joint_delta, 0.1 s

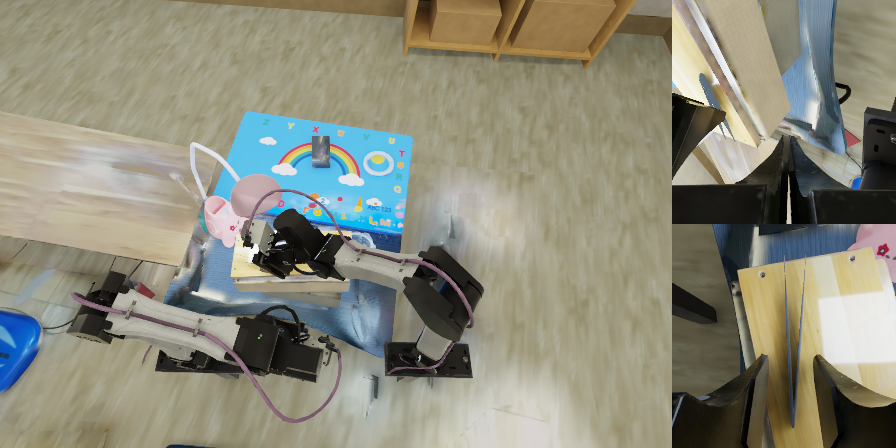R joints 57 97 59 0 -19 -14, 205 128 210, 14 81 -57, 99 -16 1, 34. L joints -100 74 56 -70 -30 5, 55 90 237, 49 -13 -86, -83 22 -50, 0. Camera -145 -34 1086, 47 -1 -89, 2 -100 2

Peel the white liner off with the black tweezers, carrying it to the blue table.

R500511523480505502499 L500500500500500500500
